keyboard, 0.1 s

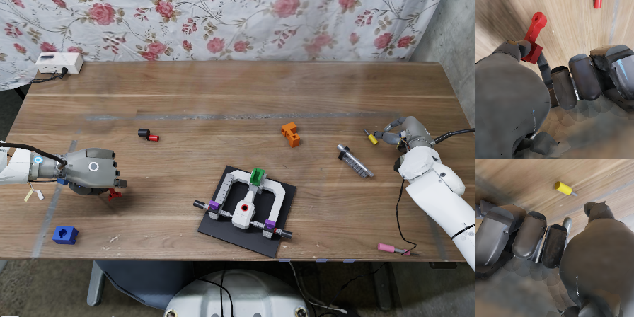R 410 779 598, -32 83 47, -88 -7 -47, 26, tips -51 -136 238, -49 -170 238, -18 -133 140, 0 -134 138, 15 -145 126. L -322 778 421, -7 93 36, 90 -10 42, 8, tips -56 154 214, -58 172 215, -27 150 121, -12 153 121, 8 162 108. Camera 866, 0 84 55, 100 0 0

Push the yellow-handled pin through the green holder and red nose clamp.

R> a1 f3 w1 z3 L> x8
